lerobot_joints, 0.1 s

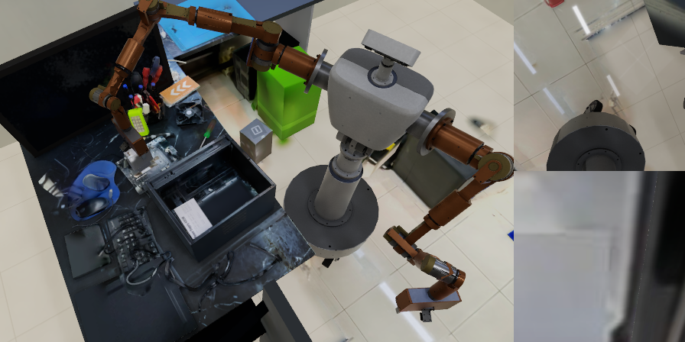R joints 17 22 -37 -70 116 65 18, 598 -680 122, 0 0 -100, -19 -98 0, 66. L joints 42 102 -106 -116 19 146 -33, 481 464 88, 13 1 -99, 65 -76 7, 84. Base. Camera 938 178 1285, -41 -31 -86, -60 80 0
{"right_j1.pos": 16.9, "right_j2.pos": 22.1, "right_j3.pos": -37.0, "right_j4.pos": -70.3, "right_j5.pos": 116.3, "right_j6.pos": 64.7, "right_j7.pos": 17.8, "right_grip.pos": 79, "left_j1.pos": 41.6, "left_j2.pos": 102.4, "left_j3.pos": -106.2, "left_j4.pos": -116.4, "left_j5.pos": 19.4, "left_j6.pos": 145.9, "left_j7.pos": -32.7, "left_grip.pos": 100, "forward.pos": 0.0, "left.pos": 0.0, "turn_left.pos": 0.0}

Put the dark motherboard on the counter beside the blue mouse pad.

{"right_j1.pos": 14.9, "right_j2.pos": 22.6, "right_j3.pos": -37.0, "right_j4.pos": -70.1, "right_j5.pos": 116.8, "right_j6.pos": 62.8, "right_j7.pos": 17.7, "right_grip.pos": 30, "left_j1.pos": 41.6, "left_j2.pos": 102.4, "left_j3.pos": -106.2, "left_j4.pos": -116.4, "left_j5.pos": 19.4, "left_j6.pos": 145.9, "left_j7.pos": -32.7, "left_grip.pos": 100, "forward.pos": 0.0, "left.pos": 0.0, "turn_left.pos": 0.0}
